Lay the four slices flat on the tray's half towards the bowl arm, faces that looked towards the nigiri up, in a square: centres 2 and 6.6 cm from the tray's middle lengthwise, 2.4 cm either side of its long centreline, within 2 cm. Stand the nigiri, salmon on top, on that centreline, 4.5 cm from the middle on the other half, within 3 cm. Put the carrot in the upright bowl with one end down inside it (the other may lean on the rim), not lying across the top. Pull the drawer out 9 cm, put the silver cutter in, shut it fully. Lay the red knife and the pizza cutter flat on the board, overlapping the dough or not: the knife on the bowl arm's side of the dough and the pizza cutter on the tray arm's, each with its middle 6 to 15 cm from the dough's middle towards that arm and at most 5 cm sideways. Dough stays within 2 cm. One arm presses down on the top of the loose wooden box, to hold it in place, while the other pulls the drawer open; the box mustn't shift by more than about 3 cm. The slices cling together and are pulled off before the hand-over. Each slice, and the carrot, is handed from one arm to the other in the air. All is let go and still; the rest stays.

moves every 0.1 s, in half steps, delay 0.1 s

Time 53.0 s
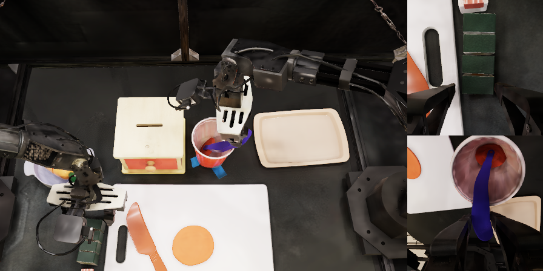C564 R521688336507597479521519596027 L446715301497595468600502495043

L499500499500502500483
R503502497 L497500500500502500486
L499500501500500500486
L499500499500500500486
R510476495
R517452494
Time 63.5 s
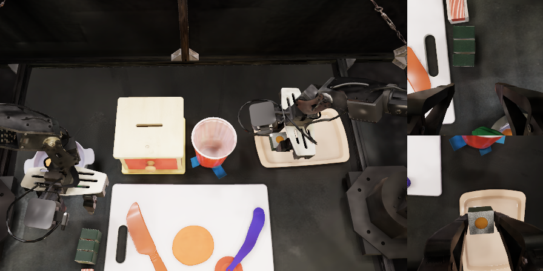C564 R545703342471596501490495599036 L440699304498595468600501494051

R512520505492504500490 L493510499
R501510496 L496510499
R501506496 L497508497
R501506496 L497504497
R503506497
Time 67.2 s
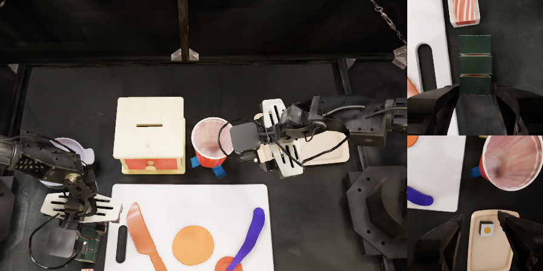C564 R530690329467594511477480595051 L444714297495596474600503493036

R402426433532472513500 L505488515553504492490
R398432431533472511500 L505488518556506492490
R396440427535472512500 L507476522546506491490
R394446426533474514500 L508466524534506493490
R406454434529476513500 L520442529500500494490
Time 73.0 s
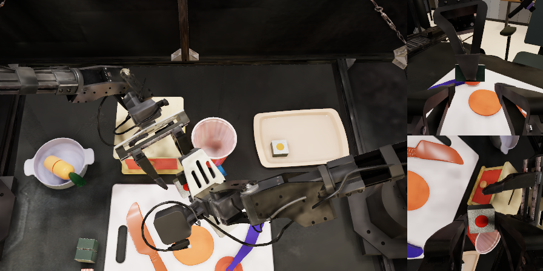C564 R495677308452580536458443570036 L490679313550529418585502553049

R590480573473520494490 L395538485547530513500
R592496592470524494490 L389552467555534514500
R591516590470524494490 L387558457557536514500
R589528586470524494490 L387562452557538517500
R586544581470522494490 L386562453557538517500
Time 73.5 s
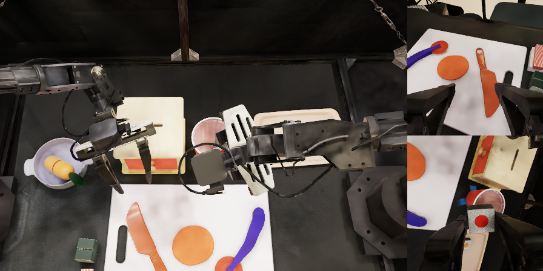C564 R513675324460588526466460585036 L468686310529562427594494533049

R583550581470522494490 L386564456559538518500
R582562577470522494490 L390562460557536517500
R577566573470522494490 L392562461556536518500
R574574567471522496490 L406554469548532516500
R571582564473520494490 L422546476539526514500
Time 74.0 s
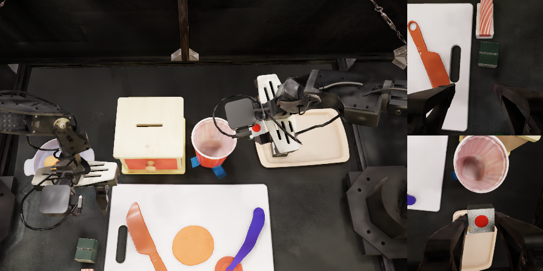C564 R530686342467594513478479595036 L445696301505590456600497504049

R568592562473520494490 L453534490523516510500
R565592559474520496490 L477522498510508507500
R556582548477518495490 L489516503503502506500
R547570537480514495490 L492514503502500507500
R528544517486508498490 L493514502502500507500
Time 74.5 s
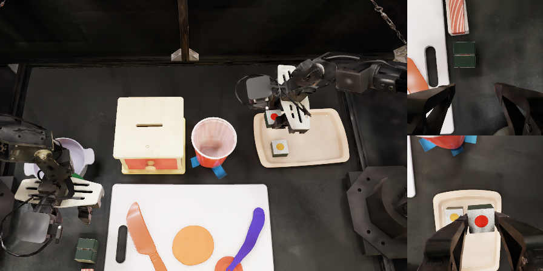C564 R543702356471596501491496599036 L439698298499595468600500495049

R514524502493504499490 L493514502500502506500
R505512494 L494512500
R502510491 L497508500
R505508491 L499504501
R505508491
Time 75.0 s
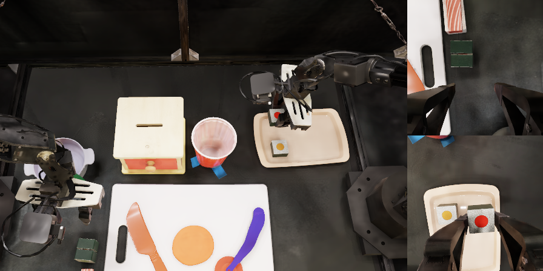C564 R546706359471596500494499600036 L438700298497595468600502496049

R503506494
R503504494
hold
hold
hold
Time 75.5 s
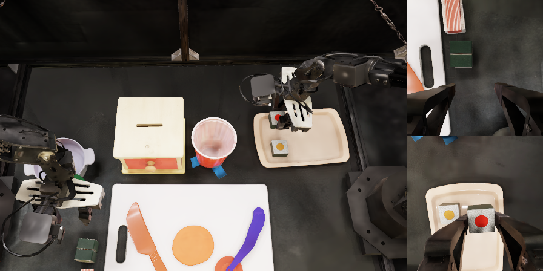C564 R546707358472596498493500600036 L438700298496595468600502495049

hold
R500516500 L519508491
R499532501 L534514480500502500500
R500540503 L540526471
R501540501 L534538466
R500536503 L524544470
R501536501 L513548474
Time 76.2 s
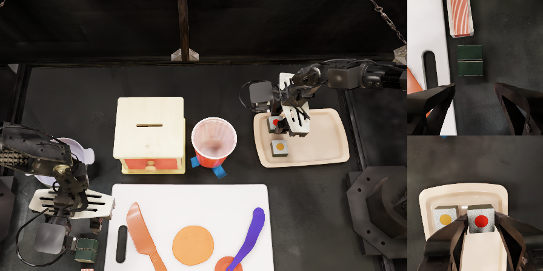C564 R546713358472596498493500600036 L442707295495595469600503493049

R501522501 L503544476
R503512500 L499538477
R501504501 L499522483
L498510490
R501502501500500500514 L500502494
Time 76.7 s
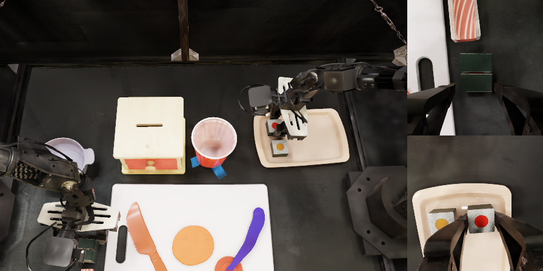C564 R546717358472596498493500600036 L443715292496595469600502495049

R500500503500500500506 L500498494
L500498494
L500498494
L501498496500502500472
L501496496500502500472
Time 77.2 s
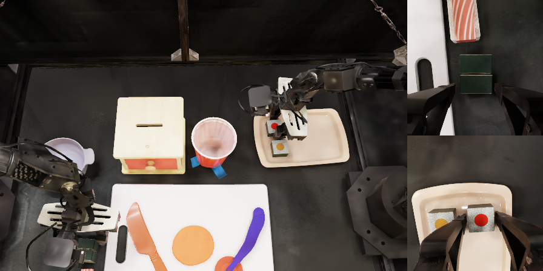C564 R546717358472596498493500600042 L443715291496595468600502494044

R500472500 L500498497500502500483
R500446500 L501498499500502500486
R482418487506496503500 L504498501501500499486
R465404476513492506500 L503498500500500500486
R441404452520484508500 L504498501
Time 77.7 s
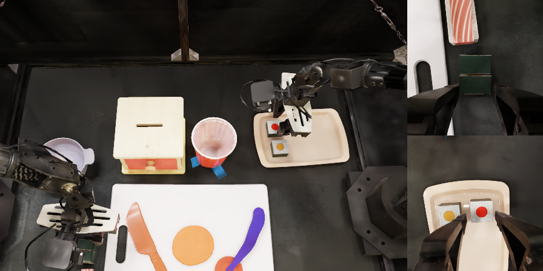C564 R547709356473596498494501600042 L443715291495595468600503493036

R426408436524478509500 L504498501
R417414425526474510510 L504494504507500498490
R417416422527474511510 L503490508514500496490
R415420421527476511506 L503486511531500496490
R414422419529476513500 L505486515544500494490
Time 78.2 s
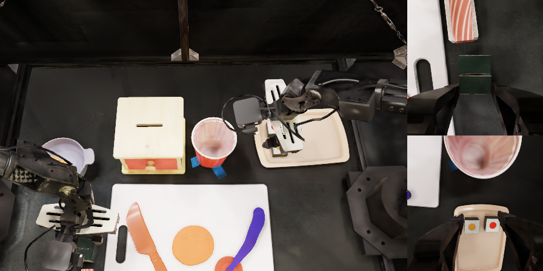C564 R533693341468594509480484597051 L443714292495597474600503494036

R412426415529474513500 L506488517552504493490
R411428414529472513500 L508488521556504492490
R409432412529474513500 L508478524545504492490
R408440411529474513500 L508468526535504494490
R406448407530474511500 L520444532500498494490
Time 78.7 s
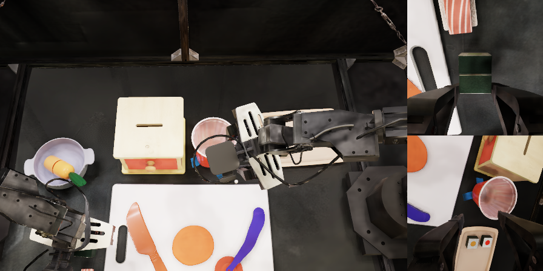C564 R515680323459589522466463587051 L443711295498599510600502494036

R408452405530474511500 L533424532470494494490
R419460416526476510500 L560428535446480489490
R428464427522480512500 L581440530434470483490
R453474457513490509500 L595448526428464481490
R475480477505494507500 L599452522427464482490
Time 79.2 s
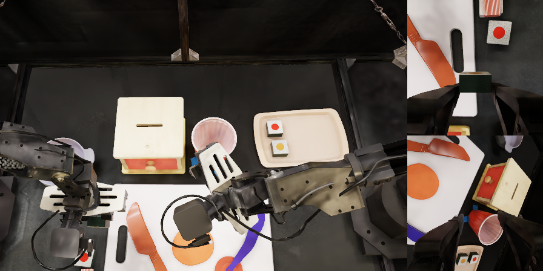C564 R500674306451582530455446571051 L453698301505598481600495502036

R485482489 L600452523427466482490
R490484493 L600450523427466482490
R490484493 L600448523425466481490
R490486493 L599446525427466480490
R493488496 L599446528427468480490
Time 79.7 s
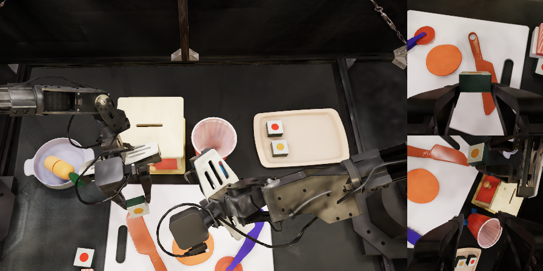C564 R498673305450581531455445570051 L473690305527573437595492531036

R494492497 L601444529427468480490
R497494497 L591448528435470482490
R499498499 L581450527443474483490
R500498497 L548466519464484489490
L523478513483492492490
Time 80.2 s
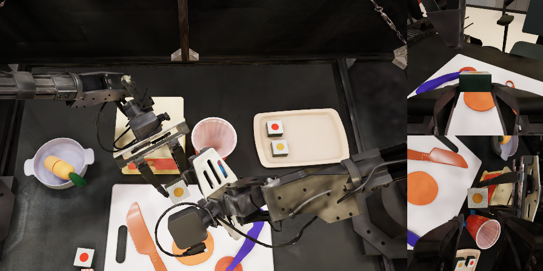C564 R497672305449580531455444570051 L491682308548533419586502552036

L509486511494496495490
L505490510
L505490510
L503490508
L502492510
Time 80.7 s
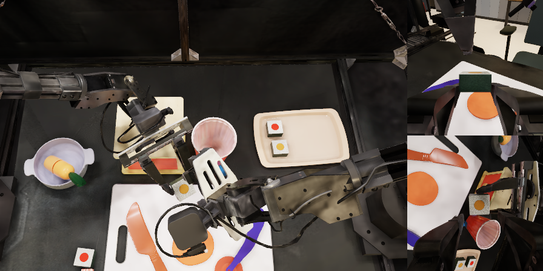C564 R497672304448580530455444570051 L493681309550528418585503553036

L502494504
hold
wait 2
R488516511
R476534521497502503500
R470546524
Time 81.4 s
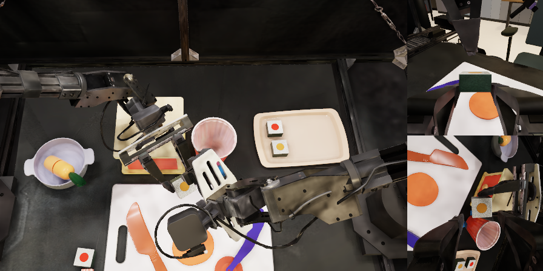C564 R496673304447580530455444570051 L493681310551527418584503554036

R474550528
R487538520
R498524511
R502516510
R503516508
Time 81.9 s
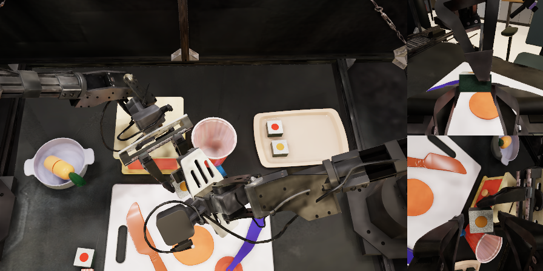C564 R491678307446579529456444570051 L494681310551527418584503554036

R503514508500502497471
R503514508500502497471
R505512510501502499482
R505510507500502497487
R506510505500502497487
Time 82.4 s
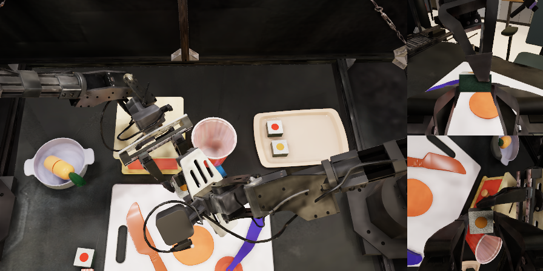C564 R491678307446579530456444570035 L493681310551527419584503554036

R506508505500502497487
R503508506 L500498500500500500515
R503508506 L500498500500500500515
R503504506 L499498499500500500511
R498492496
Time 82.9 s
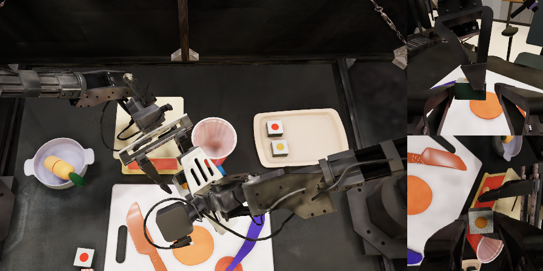C564 R492680309448580530456445571035 L494680310551527419584503554049

R497492492
R498492493
R519474488 L484496521
R539452481499500501490 L467490543
R575474506489508498490 L432510530514512505500
R604514535478518491490 L397538509530524511500
